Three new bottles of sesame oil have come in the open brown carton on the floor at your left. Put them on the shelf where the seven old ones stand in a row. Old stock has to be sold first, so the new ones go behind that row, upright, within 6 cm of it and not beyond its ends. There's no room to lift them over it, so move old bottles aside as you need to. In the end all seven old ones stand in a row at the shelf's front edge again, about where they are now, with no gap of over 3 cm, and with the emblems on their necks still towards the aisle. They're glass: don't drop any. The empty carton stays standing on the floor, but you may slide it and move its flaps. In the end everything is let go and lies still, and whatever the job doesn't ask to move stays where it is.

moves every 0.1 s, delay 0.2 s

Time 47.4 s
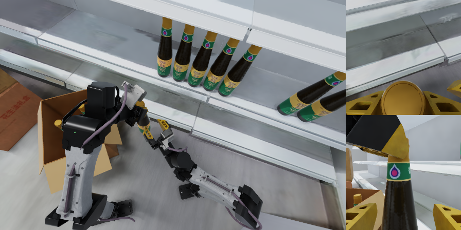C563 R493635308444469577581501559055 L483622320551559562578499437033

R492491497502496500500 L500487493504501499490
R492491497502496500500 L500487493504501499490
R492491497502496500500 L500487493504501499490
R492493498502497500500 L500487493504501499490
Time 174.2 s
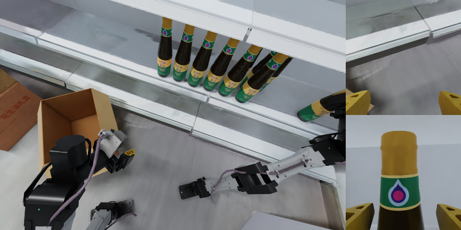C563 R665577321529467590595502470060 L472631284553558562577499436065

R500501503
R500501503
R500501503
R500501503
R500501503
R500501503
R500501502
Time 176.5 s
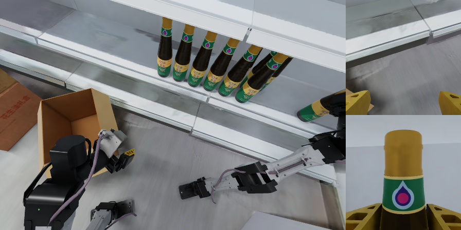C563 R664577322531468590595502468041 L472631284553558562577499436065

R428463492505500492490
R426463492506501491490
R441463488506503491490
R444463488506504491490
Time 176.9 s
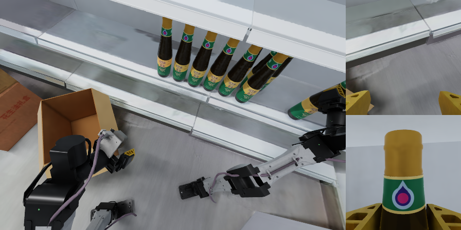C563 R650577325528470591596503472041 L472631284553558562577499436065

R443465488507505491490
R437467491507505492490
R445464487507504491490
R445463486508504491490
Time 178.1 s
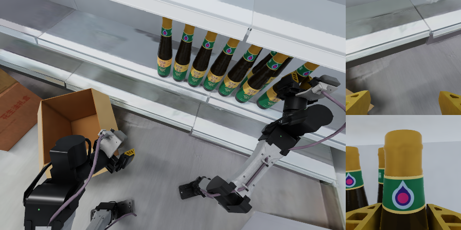C563 R618577337528470591596501471041 L472631284553558562577499436065

R487487485505502497490
R490490486504502497490
R491492488503501498490
R492494490
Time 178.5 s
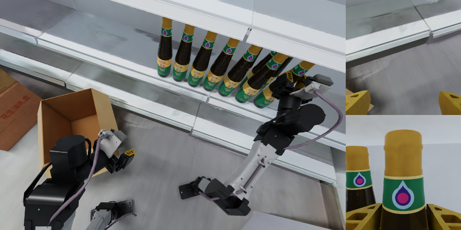C563 R616577336529468590595501470041 L472631284553558562577499436065

R493497491501500499490
R494499493
R494501494
R494501494
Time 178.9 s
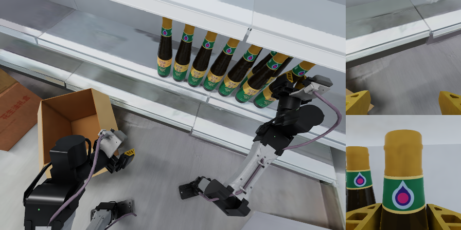C563 R615577336529468590595501470041 L472631284553558562577499436065

R495501494
R495500495
R495500495
R495500495
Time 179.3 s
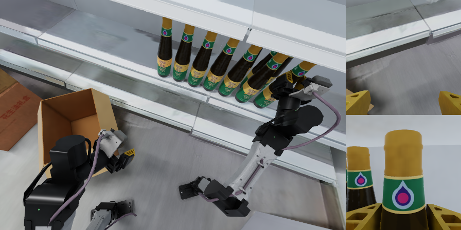C563 R615577336529467590595501469041 L472631284553558562577499436065

R495500495
R495500495
R495500495
R496500496
R497500498
R498500499
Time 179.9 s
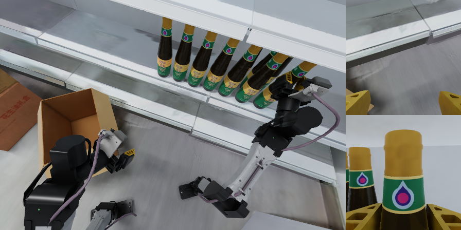C563 R615577335530467590595500469041 L472631284553558562577499436065

R498500499
R498500499
R498500499
R498500499
R498500499
R498500499
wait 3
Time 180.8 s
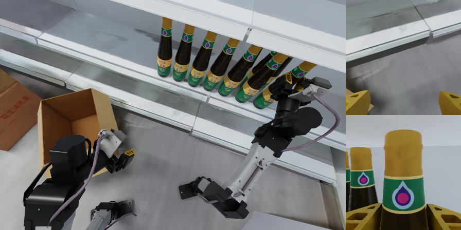C563 R614577335530467590595500469041 L472631284553558562577499436065

R499498499500500500515
R498496498501500499515
R499496498501500499513
R499496498
R495497485
R491497471
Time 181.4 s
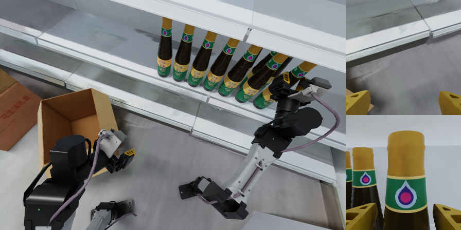C563 R614577334529467590595500469054 L472631284553558562577499436065

R491495472
R490494468
R491500468
R494504467
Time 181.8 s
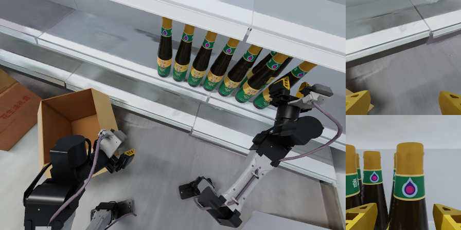C563 R609576325528465589595498469054 L472631284553558562577499436065

R495501477
R495500481
R497503484499499503500
R499505485498499503500
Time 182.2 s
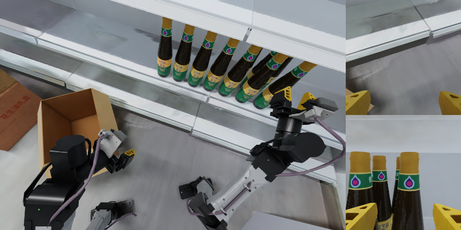C563 R606576315528465589595498469054 L472631284553558562577499436065

R498502486
R499501488
R501502491
R502503493
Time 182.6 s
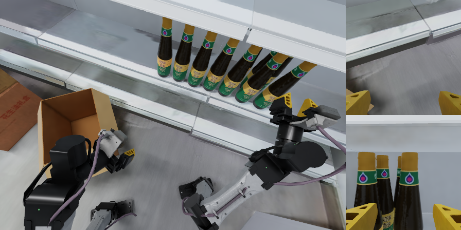C563 R604576309528466590595498469054 L472631284553558562577499436065

R502503494
R502502493
R503501493
R504501495
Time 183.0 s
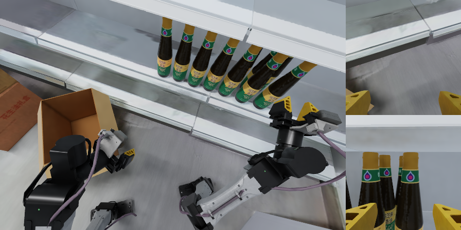C563 R603577307528466590595498470054 L472631284553558562577499436065

R505501499
R506502500
R507502501
R507501500
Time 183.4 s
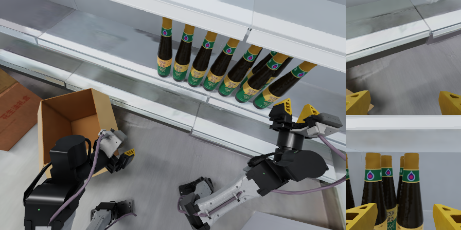C563 R602576305527466590596498471054 L472631284553558562577499436065

R507500500
R507500500
R507500500
R507500500
R507500500
R506500501
R505500501
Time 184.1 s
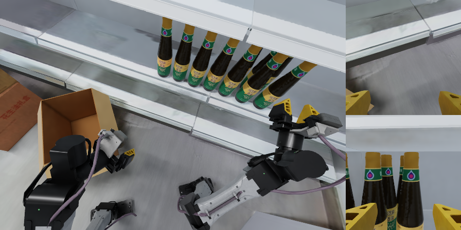C563 R603577305527467590596499470054 L472631284553558562577499436065

R503499500
R503499500
R503499500
R503499500
R503499500
R503499500
R502498500
R501498499
R500498499
R500498499
R500498499
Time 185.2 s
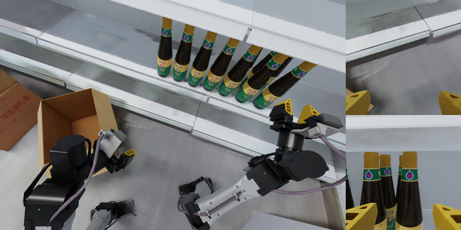C563 R603577305528467590595500470054 L472631284553558562577499436065

hold
hold
hold
hold
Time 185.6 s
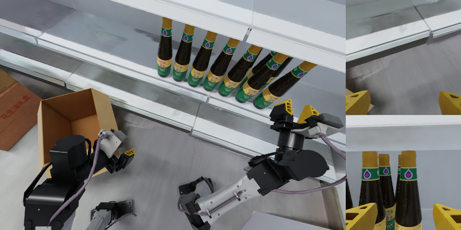C563 R604577306528467590595500470054 L472631284553558562577499436065

R500498500
hold
hold
R500498500
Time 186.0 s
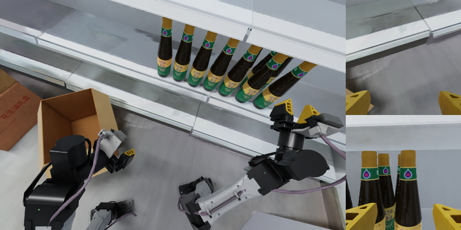C563 R604577306528467590595500470054 L472631284553558562577499436065

R499498499
R499498499
R499498499
R499498499
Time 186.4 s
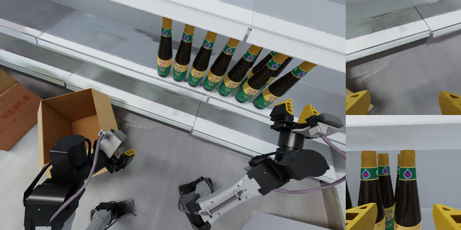C563 R604577306528467590595500470054 L472631284553558562577499436065

R499498499
R499498500
R499498500
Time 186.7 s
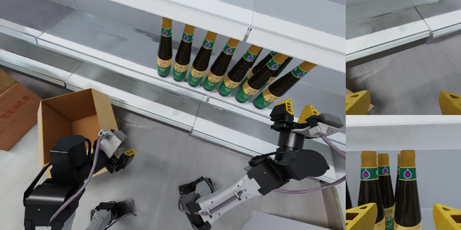C563 R604577306528467590595500470054 L472631284553558562577499436065

done
